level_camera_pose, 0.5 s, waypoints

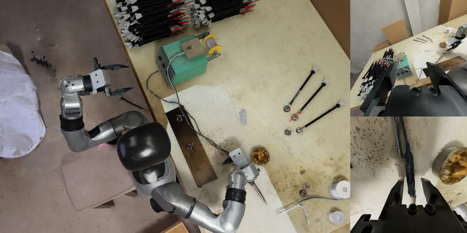R 272 1134 122, 17 98 9, 86 -19 47, 37. L -147 822 377, 92 29 28, 18 32 -93, 59. Camera 1153, 0 96 29, 100 0 0
R568784281517598509586481547037 L463705344592529528518532407059

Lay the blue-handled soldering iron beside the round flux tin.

R564762274512597522587479544038 L463705344592529528518532407060
